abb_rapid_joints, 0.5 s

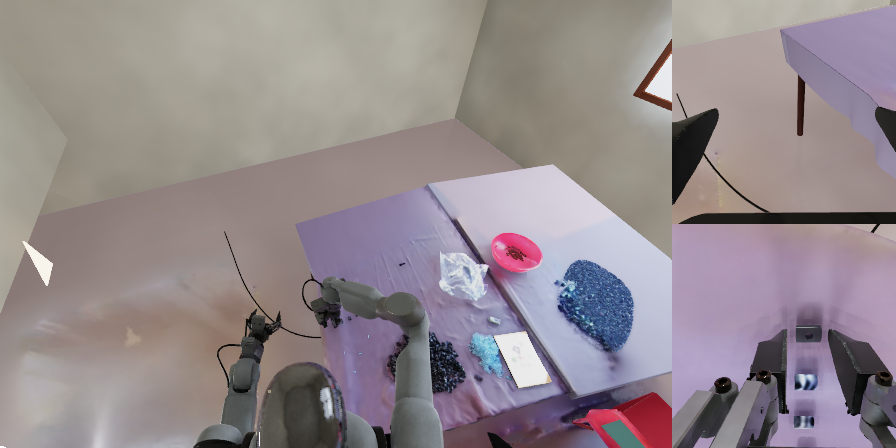R joints 19 79 -86 59 19 -22 -59, 542 -41 16, 0 0 -100, 92 39 0, 28. L joints 76 -80 -32 -115 -5 24 6, 539 230 172, 95 -11 -29, -12 -99 -2, 98. Camera -84 -57 1348, 68 0 -73, -3 -100 -2
T_ROB_R: MoveAbsJ [19.3,78.5,-86.2,59.4,18.7,-21.9,-59.3], vmax, fine, tool0;
T_ROB_R: g_MoveTo 28.2;
T_ROB_L: MoveAbsJ [75.8,-80.4,-31.6,-114.7,-5.4,24.2,6.1], vmax, fine, tool0;
T_ROB_L: g_MoveTo 98.4;

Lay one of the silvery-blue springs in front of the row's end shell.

T_ROB_R: MoveAbsJ [23.7,72.1,-87.6,74.0,11.1,-14.5,-60.3], vmax, fine, tool0;
T_ROB_R: g_MoveTo 13.8;
